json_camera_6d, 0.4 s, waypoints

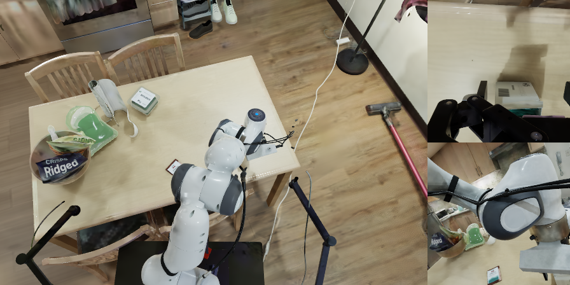R 168 48 1609, 0 46 89, -95 27 -14, 88. Camera 1575, -1 -45 -89
{"arm": {"position": [0.168, 0.048, 1.609], "rotation": [0.306, 0.846, -0.436, -0.952, 0.274, -0.136], "gripper": 0.088}}

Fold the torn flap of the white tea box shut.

{"arm": {"position": [0.168, 0.049, 1.606], "rotation": [0.305, 0.847, -0.436, -0.952, 0.272, -0.138], "gripper": 0.088}}
